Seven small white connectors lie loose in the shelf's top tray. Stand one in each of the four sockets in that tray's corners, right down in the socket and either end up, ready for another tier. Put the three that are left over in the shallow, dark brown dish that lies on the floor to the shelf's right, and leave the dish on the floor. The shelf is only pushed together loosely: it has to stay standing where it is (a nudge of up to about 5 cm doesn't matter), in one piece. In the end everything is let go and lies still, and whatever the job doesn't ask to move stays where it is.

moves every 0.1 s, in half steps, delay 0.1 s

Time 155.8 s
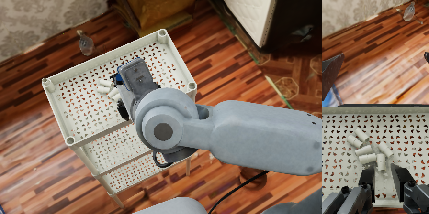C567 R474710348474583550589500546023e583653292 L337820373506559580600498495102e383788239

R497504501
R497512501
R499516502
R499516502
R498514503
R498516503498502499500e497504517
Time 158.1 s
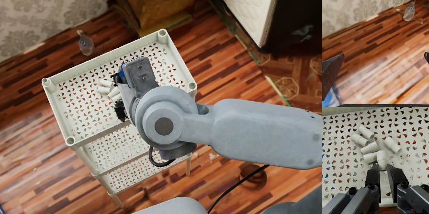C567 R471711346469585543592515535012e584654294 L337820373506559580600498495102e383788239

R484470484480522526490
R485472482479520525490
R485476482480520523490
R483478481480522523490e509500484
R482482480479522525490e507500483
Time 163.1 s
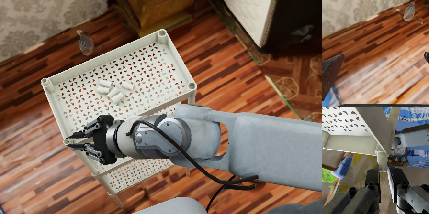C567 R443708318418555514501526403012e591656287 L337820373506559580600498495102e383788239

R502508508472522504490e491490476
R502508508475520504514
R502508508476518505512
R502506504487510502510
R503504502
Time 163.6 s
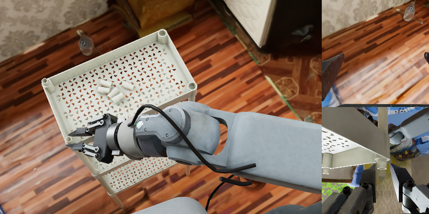C567 R443709319418555515485504401022e590654284 L337820373506559580600498495102e383788239

hold
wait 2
R501490503
R501478503
R500468507487510506500
R503470511477520512500
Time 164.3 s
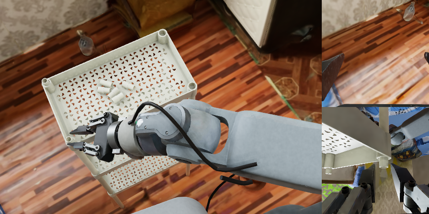C567 R443706319418555515482499402023e590654282 L337820373506559580600498495102e383788239

R508478518474524513500
R509482519474524513500
R509490519472524512500e504498474
R510494518473524510500e503498476
R513498522473524510500
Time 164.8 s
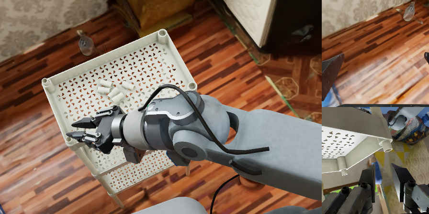C567 R445702323416551520462471412023e591654278 L337820373506559580600498495102e383788239

R512498519473524510500
R512500519473524510500
R512500519473524510500
R514502520472524509500
R512502519473524510500
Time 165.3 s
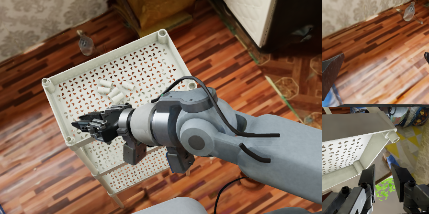C567 R447701327416549525449446434023e592654273 L337820373506559580600498495102e383788239

R512502519473524510500
R513506517472524509500
R514504520472524509500
R515504518474524508500e506504501
R513502517474524508500e507504504
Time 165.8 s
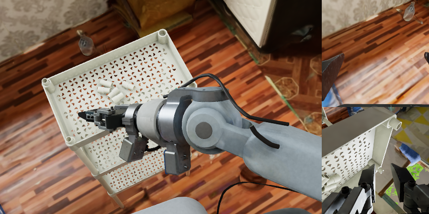C567 R450701332419549531442427464023e592655271 L337820373506559580600498495102e383788239

R511502513472524509500
R511502516472524509500
R513500517473524510500
R515498518473524510500
R516500516473524510500
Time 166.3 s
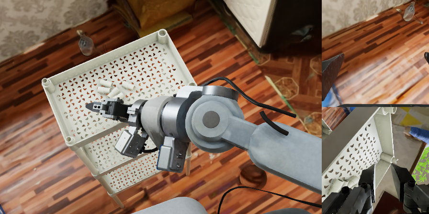C567 R453702335422551535445417498023e593655270 L337820373506559580600498495102e383788239

R515498518473524510500
R513498517472524509500
R513496517472524509500e507504511
R515496518473524510500e509506512
R512498514472524512500
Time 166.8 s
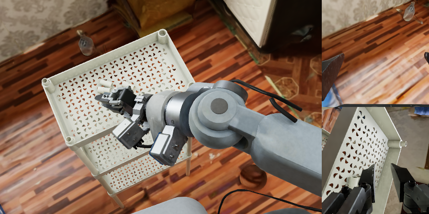C567 R457702340426554538456416532023e594655270 L337820373506559580600498495102e383788239

R514500515472524509500
R516500516472524509500
R513498517473524510500
R514500515472524509500
R516498516472524509500
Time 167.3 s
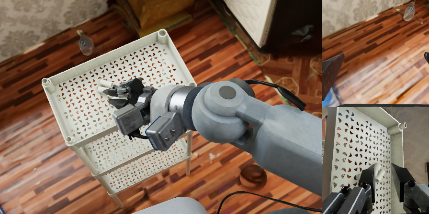C567 R461703343429559539473427562023e594656271 L337820373506559580600498495102e383788239

R515498518472524509500
R513500517472524509500e504504514
R514502515472524509500e503502511
R512498514472524512500
R515498518473524510500
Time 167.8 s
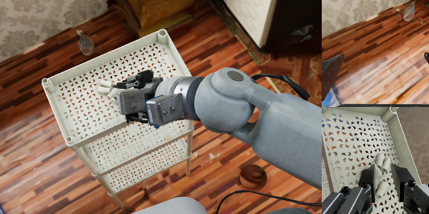C567 R464704347433564538495446584023e594655272 L337820373506559580600498495102e383788239

R516500516472524509500
R516502516472524509500e476486474
R515504518473524510500e467480465
R517504519473526510500
R519506518472526509500
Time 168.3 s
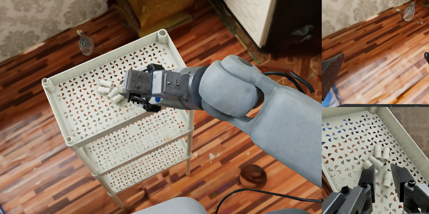C567 R468705351435568534519471594023e589653268 L337820373506559580600498495102e383788239

R517508515475522506500e465482472
R512508514478518506500e454478464
R512506514484516504500
R512506514485516505500
R511508509484516504500e465486477
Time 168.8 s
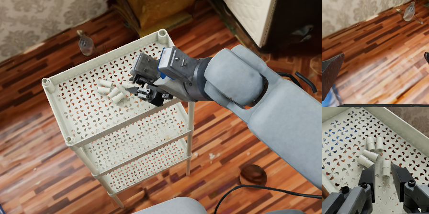C567 R472708353436571531536492593023e583650263 L337820373506559580600498495102e383788239

R511508509484514504500e455484474
R510504511489510503500
R505498508496506502500
hold
hold
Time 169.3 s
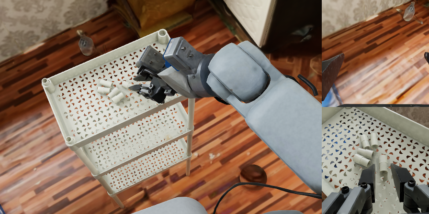C567 R473709354437572529542501591023e578648260 L337820373506559580600498495102e383788239

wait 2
R499506502
R498512503
R496516502
R496518502e480494498
R496516500e480494498
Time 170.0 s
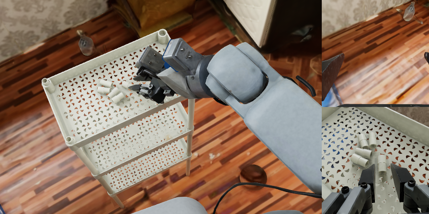C567 R473711355437571530543500590023e577648260 L337820373506559580600498495102e383788239

R497516501
R497516501
R497518501
R497514501
R498510499
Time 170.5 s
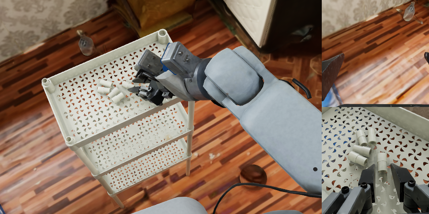C567 R472715356437572530543500590023e575647260 L337820373506559580600498495102e383788239

R498506499
R498506499498500499483
R498504499498500499483
R498502499500500500489
R499500502500500500495
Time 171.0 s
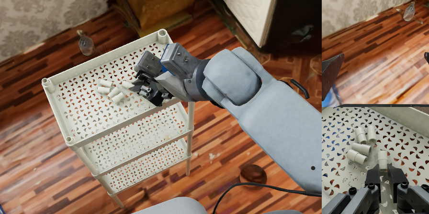C567 R472716356437572529543501590012e574647261 L337820373506559580600498495102e383788239

R500500500500500500495
R500500500500500500495
R500490500
R500478500
R501470505513490494490
R505470512524480486490
R505470512527478486490
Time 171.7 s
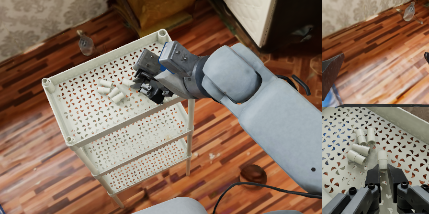C567 R473712356439573531536491593012e575647261 L337820373506559580600498495102e383788239

R504470514529478487490
R505474515527476486490
R508474514527478486490
R507476516526478487490
R506478513525478485490
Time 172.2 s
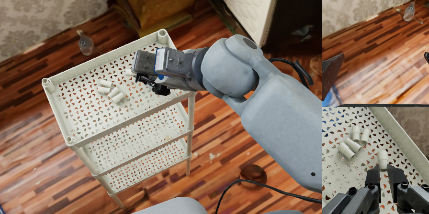C567 R475707360443573537513463592012e577647262 L337820373506559580600498495102e383788239

R507480516525478485490
R509484517527478486490e523506516
R509486517525478485490e527508518
R505486515525478485490
R507486516526478483490
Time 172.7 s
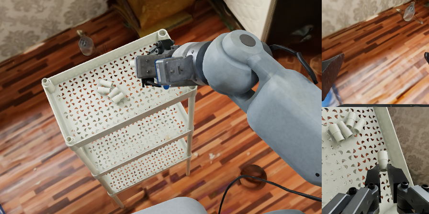C567 R477703364446572544488442581012e580648263 L337820373506559580600498495102e383788239

R510486515526478483490
R510486515525478485490
R510488515525478485490e517506507
R510488518526478483490e518506508
R509490517526478483490
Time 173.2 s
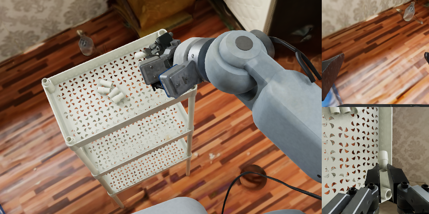C567 R480701367448569550462429559012e581649264 L337820373506559580600498495102e383788239

R510492518525478485490
R511492516524478484490
R511494516525480482490
R510494518526480483490
R511496516525478482490
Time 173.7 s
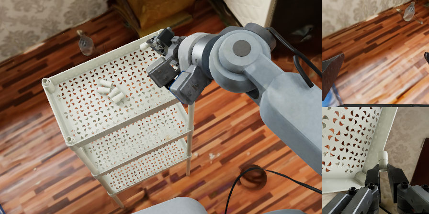C567 R482699372449565556440426531012e584650265 L337820373506559580600498495102e383788239

R514498515525478482490
R513496517524480484490
R511498516524480484490e522510513
R512500519525478482490e525512517
R510506518523478481490
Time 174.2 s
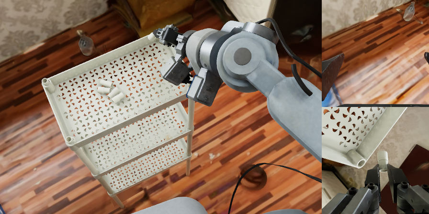C567 R486698377448560561425434500012e587652266 L337820373506559580600498495102e383788239

R512510519522480483490
R512512519518482485490
R509512512512488488490
R506512510510492492490
R506510510510492492490
